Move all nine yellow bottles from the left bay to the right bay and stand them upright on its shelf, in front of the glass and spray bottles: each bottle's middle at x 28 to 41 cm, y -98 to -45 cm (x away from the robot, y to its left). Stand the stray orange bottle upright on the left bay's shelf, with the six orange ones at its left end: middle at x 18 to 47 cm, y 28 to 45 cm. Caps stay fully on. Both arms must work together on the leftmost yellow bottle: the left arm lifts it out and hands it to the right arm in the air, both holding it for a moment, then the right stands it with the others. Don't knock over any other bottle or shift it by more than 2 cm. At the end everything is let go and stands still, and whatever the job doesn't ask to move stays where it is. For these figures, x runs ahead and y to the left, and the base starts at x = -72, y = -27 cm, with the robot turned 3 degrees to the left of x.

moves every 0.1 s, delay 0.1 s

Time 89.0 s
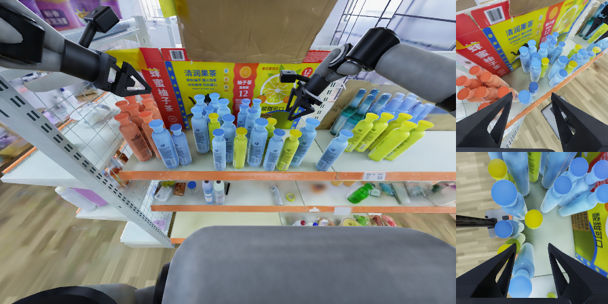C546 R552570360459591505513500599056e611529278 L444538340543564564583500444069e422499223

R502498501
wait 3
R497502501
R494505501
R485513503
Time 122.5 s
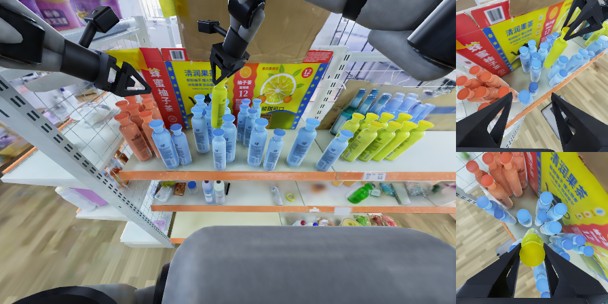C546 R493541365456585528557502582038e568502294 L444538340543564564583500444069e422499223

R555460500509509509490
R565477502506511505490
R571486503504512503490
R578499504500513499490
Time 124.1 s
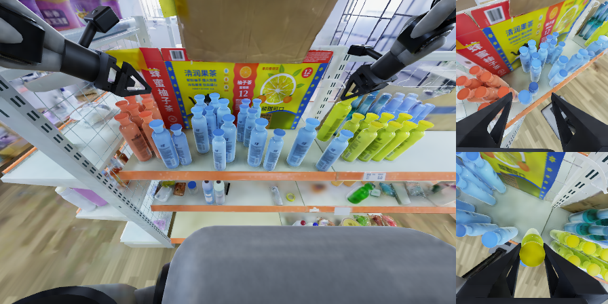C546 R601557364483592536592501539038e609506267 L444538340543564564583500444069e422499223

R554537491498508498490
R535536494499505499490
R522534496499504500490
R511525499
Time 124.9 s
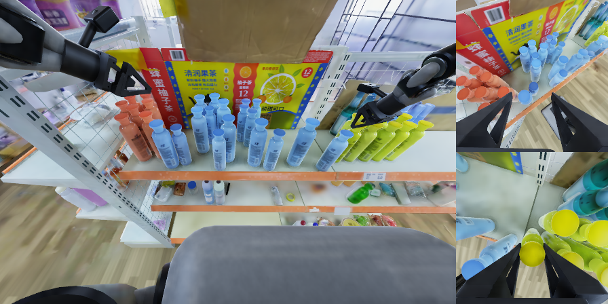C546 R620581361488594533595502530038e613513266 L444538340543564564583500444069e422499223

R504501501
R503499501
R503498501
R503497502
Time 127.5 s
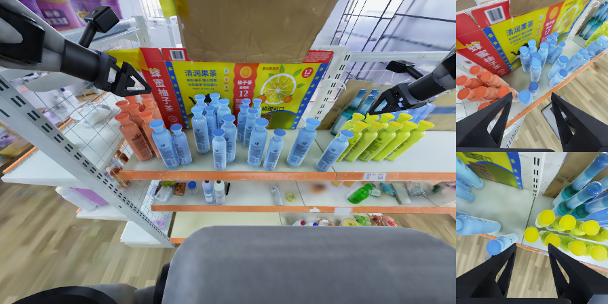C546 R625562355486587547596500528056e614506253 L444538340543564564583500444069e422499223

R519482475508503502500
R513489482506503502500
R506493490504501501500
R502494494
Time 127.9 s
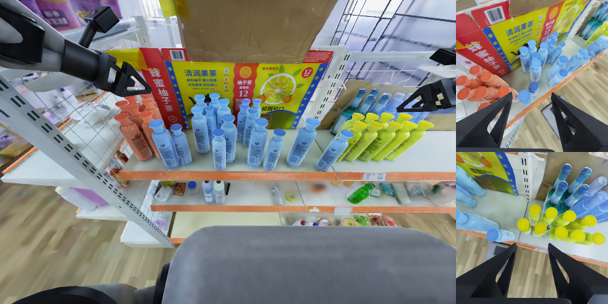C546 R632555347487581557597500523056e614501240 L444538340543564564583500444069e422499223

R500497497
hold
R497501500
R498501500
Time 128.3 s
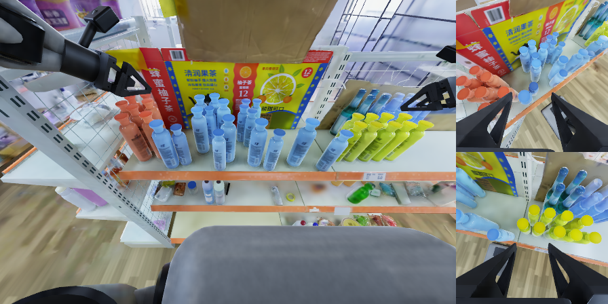C546 R633554346487581558597499523056e614501238 L444538340543564564583500444069e422499223

hold
hold
hold
hold
hold
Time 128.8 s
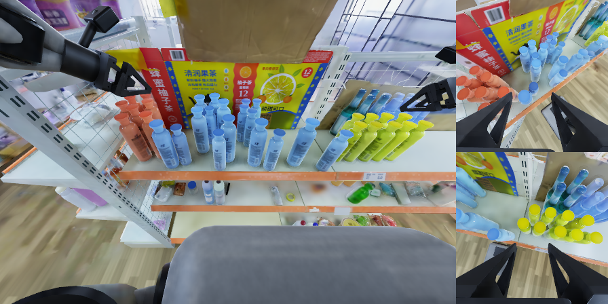C546 R633554346486581558597500523056e614501238 L444538340543564564583500444069e422499223

hold
hold
hold
hold
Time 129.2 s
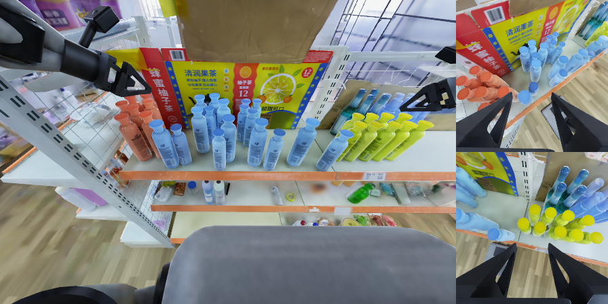C546 R633554346486581558597500523056e614501238 L444538340543564564583500444069e422499223

hold
hold
hold
hold
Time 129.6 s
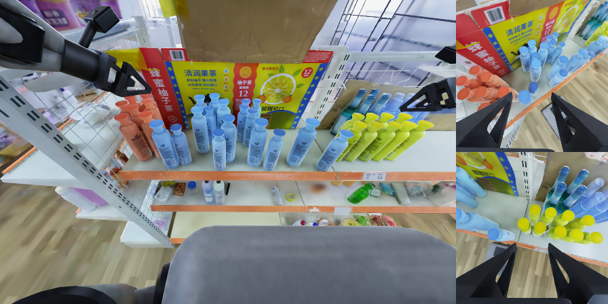C546 R633554346486581558597500523056e614501238 L444538340543564564583500444069e422499223

done
